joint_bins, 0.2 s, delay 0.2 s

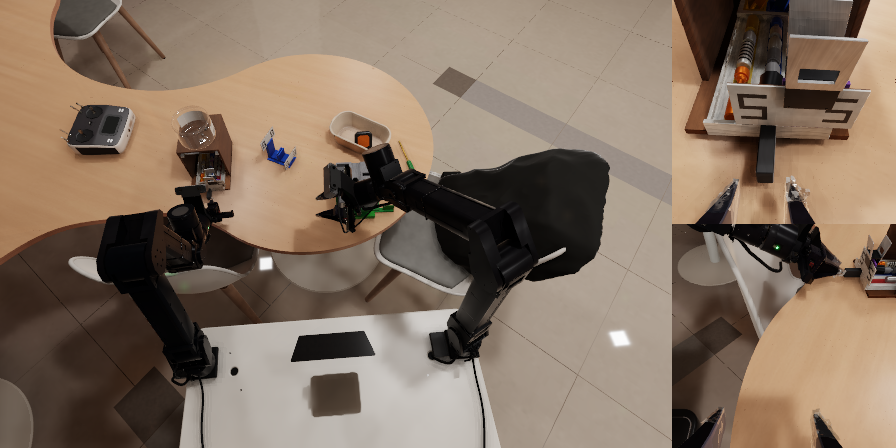R joints 27 97 65 -12 -50 -38, 317 4 159, 4 89 -46, 100 -5 -1, 44. L joints 4 109 31 54 3 2, 433 329 27, 90 2 -44, 2 -100 0, 24. Camera -139 -7 927, 47 -2 -88, -7 -100 -1

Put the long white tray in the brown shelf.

128 128 128 128 128 128 127 128 113 127 114 128 128 71
